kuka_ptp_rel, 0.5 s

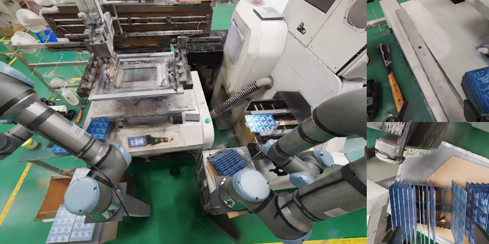R joints -142 -110 -150 -12 110 10, 154 -566 135, 24 25 -94, -85 -41 -33, 88. L joints -28 -128 -108 -28 50 82, 551 687 188, 60 -24 -76, -38 -93 0, 70. Camera -92 -32 998, 55 -6 -83, -7 -100 2

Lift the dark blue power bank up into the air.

R: PTP_REL {A1 15.41, A2 0.50, A3 0.92, A4 -0.28, A5 0.90, A6 22.33}
R: GRIP(87.3)
L: PTP_REL {A1 0.03, A2 -0.04, A3 -0.03, A4 0.06, A5 -0.02, A6 -0.05}
L: GRIP(70.1)
